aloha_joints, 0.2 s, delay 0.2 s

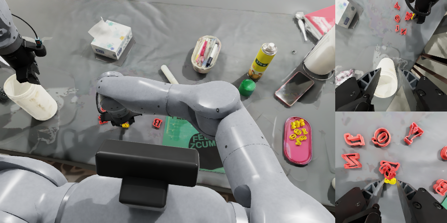R joints -22 -104 -16 -59 156 29 -67, 330 172 14, 0 0 -100, 31 -95 0, 26. L joints -62 -43 95 -92 -56 17 -55, 368 428 229, 0 0 -100, -92 -39 0, 39. Camera 5 -28 864, 42 5 -90, 12 -99 0
[-1.080, -0.753, 1.656, -1.610, -0.975, 0.300, -0.963, 0.47, -0.380, -1.809, -0.281, -1.024, 2.714, 0.505, -1.177, 0.32]

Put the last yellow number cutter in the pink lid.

[-1.080, -0.753, 1.656, -1.610, -0.975, 0.300, -0.963, 0.47, -0.319, -1.759, -0.234, -1.156, 2.775, 0.469, -1.260, 0.29]
